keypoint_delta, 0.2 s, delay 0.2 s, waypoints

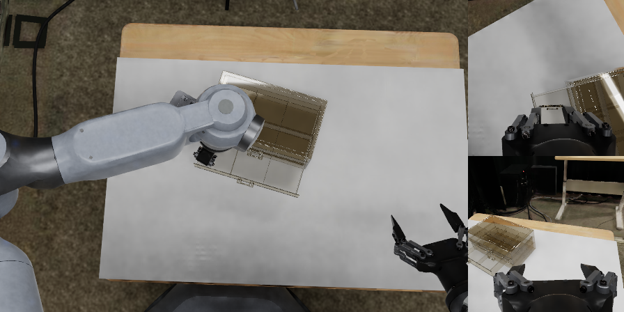R 321 1018 130, -20 58 79, 97 2 23, 90. L -46 1134 268, -10 99 6, 50 -1 87, 34. Camera 1263, 0 98 22, 100 0 0

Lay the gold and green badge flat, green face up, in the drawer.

L510501492494496505491498522
